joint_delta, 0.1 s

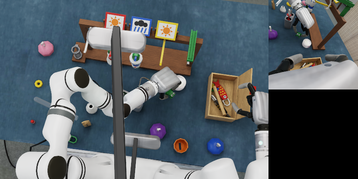R joints 27 -66 -32 -111 -73 113 7, 309 -326 238, 44 70 -57, 89 -25 38, 52, tips -3 86 134, -15 131 153, -14 79 81, -30 80 71, -46 83 61. L joints -88 -104 -8 -88 17 50 49, 344 -106 70, -28 -34 -90, 78 -63 0, 32, tips 0 90 125, 20 119 148, 18 80 81, 34 81 71, 54 79 71. Camera -4 -1 1354, 26 3 -97, 11 -99 0

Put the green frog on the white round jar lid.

R500500500500500500500506t500501499i500500500 L486485478554470475489468t500500500
